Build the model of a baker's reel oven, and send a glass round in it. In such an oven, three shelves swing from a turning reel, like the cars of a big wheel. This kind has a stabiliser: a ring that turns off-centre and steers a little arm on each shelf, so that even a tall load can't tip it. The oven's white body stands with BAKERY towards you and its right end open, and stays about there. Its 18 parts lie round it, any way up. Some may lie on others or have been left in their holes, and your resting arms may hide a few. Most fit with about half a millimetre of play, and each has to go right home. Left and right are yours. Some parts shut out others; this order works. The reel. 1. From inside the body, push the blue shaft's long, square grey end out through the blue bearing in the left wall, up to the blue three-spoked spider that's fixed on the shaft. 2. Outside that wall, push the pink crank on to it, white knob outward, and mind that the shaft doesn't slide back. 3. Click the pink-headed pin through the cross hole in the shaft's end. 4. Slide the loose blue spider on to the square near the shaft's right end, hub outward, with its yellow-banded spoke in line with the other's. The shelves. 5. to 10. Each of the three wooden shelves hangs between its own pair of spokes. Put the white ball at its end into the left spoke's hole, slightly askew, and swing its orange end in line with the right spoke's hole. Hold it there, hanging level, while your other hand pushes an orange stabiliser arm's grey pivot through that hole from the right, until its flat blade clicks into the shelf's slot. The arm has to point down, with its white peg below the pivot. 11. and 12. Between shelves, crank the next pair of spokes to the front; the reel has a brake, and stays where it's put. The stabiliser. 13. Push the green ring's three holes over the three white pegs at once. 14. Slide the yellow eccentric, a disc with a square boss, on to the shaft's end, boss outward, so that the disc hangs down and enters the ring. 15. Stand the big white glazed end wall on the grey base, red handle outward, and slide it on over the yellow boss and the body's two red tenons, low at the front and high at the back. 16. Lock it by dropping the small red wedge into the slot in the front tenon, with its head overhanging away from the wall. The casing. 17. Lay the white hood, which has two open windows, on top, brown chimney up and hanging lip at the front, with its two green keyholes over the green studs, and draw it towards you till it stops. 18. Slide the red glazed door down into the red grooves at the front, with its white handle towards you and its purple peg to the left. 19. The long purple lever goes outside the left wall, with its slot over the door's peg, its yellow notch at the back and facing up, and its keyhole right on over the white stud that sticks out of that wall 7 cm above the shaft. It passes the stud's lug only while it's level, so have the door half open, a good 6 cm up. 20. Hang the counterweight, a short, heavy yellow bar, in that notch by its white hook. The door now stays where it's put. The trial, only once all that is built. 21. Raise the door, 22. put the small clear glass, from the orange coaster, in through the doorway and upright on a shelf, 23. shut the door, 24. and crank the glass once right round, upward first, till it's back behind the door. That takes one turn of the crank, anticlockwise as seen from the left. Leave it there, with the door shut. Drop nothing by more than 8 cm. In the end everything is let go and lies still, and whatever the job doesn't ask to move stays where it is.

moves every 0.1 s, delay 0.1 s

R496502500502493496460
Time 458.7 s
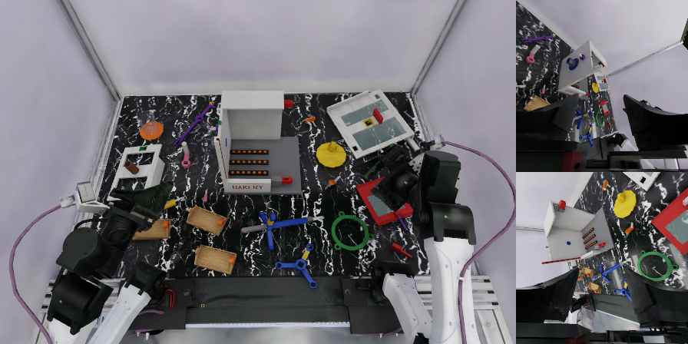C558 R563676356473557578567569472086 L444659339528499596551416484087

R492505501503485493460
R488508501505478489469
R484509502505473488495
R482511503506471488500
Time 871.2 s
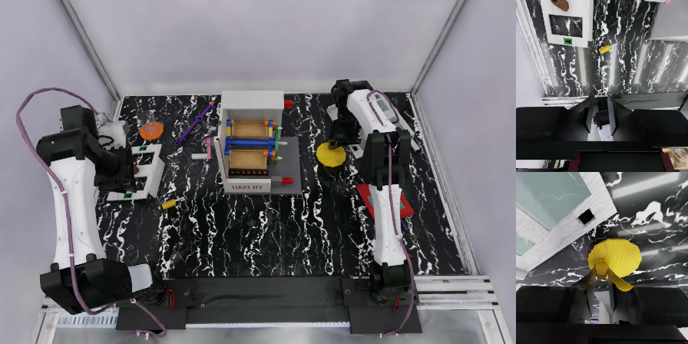C558 R562732419514599497479500402021 L416680351511593536599488502026

R500499499
hold
hold
R494487498502497504490
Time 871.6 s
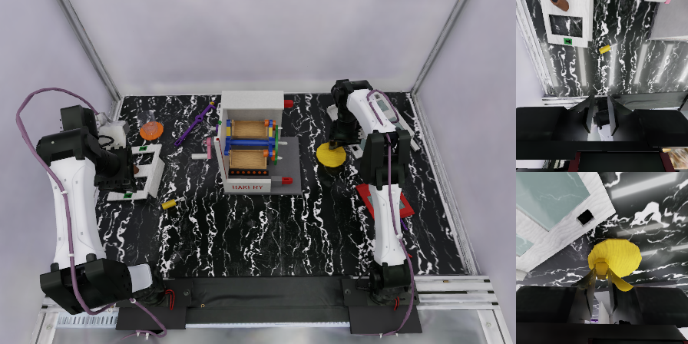C558 R562732419514599496478499402021 L416680351511593536599488502026

R487475496503495509490
R482472505508491514490
R478470514514488518490
R479468523519485521490
R480469530522484522490
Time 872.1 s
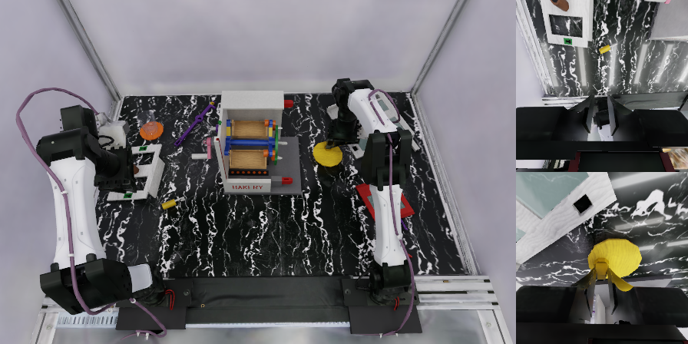C558 R558730418504600498484499401021 L416680351511593536599488502026

R482468533524483522490
R483467532525483522490
R484463529526482521490
R485458528528481521490
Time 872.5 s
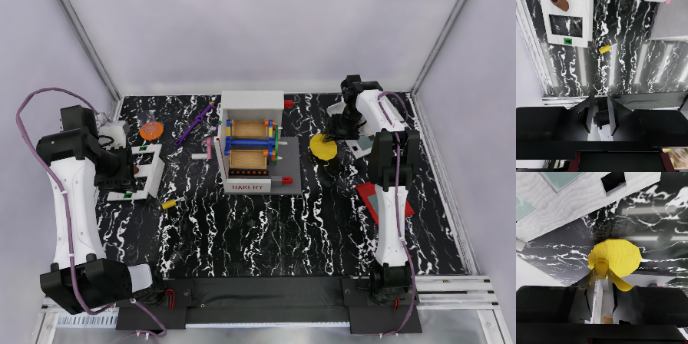C558 R555728424486598510494509401021 L416680351511593536599488502026

R486453527531480519490
R487450526532480519490
R488449524533480517490
R489446524535480517490
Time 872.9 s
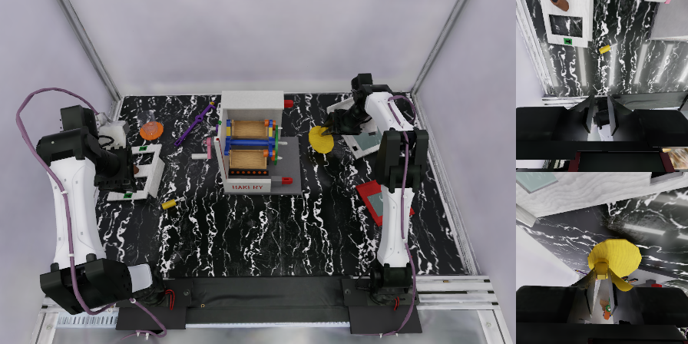C558 R554723429468592523504526403021 L416680351511593536599488502026

R490446523536480515490
R490444522537481515490
R490442523539482515490
R489440521540483515490
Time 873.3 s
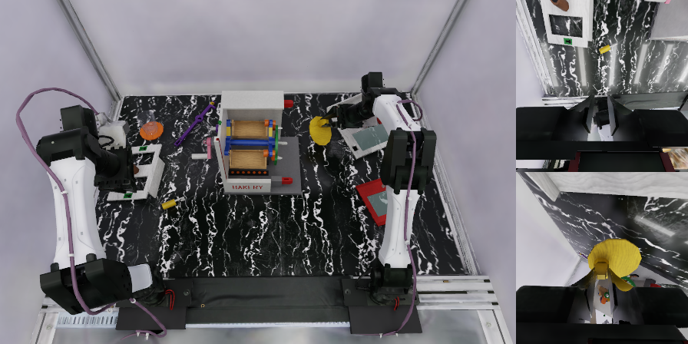C558 R553717434453581536511546412021 L416680351511593536599488502026

R488440520541483514490
R487438519542484514490
R485438516542484515490
R484438512542483515490
